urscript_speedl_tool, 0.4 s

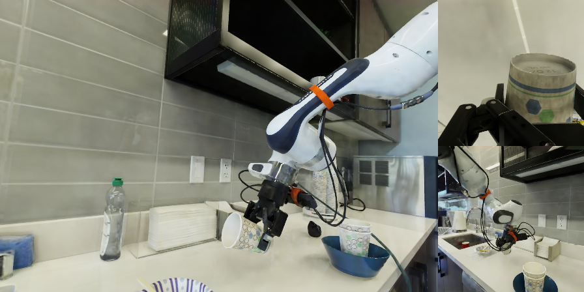R 102 198 573, -37 91 -18, 40 -2 -92, 69. Camera 289, -1 -8 100, 100 -7 0

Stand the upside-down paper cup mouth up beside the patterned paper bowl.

speedl(in_tool([-0.112, 0.076, 0.123, 0.05, -1.00, 0.09]), a=5)
rq_move(46)
